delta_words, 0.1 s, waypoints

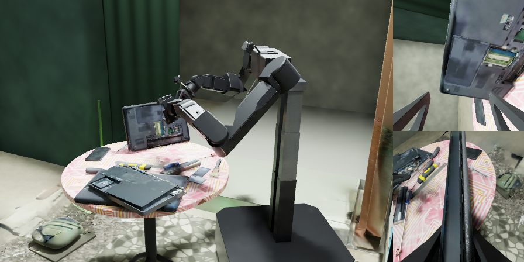R -100 619 2109, -62 59 -52, -46 27 85, 32. L -164 598 1924, -57 30 77, 33 94 -12, 79. Camera 819, 0 34 94, 100 0 0

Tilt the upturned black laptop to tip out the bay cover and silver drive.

R right 1 up 11 near 5 tipaway 4 ccw 4 tipleft 4 close 32 L left 9 up 5 away 3 tipnear 4 cw 3 tipleft 5 open 1
